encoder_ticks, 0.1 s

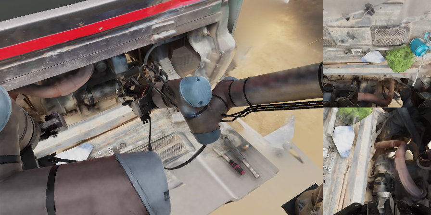R joints 114 -74 116 -187 -86 100, 562 109 251, 72 39 -57, 59 8 81, 24. L joints 73 -127 111 -103 -80 -15, 374 375 442, 52 1 -85, -2 100 0, 88. Camera -5 284 880, 57 -32 -76, -48 -88 0
3341,1201,3369,-80,1074,3185,24,2877,599,3310,873,1133,1876,88

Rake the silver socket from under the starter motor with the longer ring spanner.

3349,1198,3375,-81,1068,3176,0,2877,599,3310,873,1133,1876,88
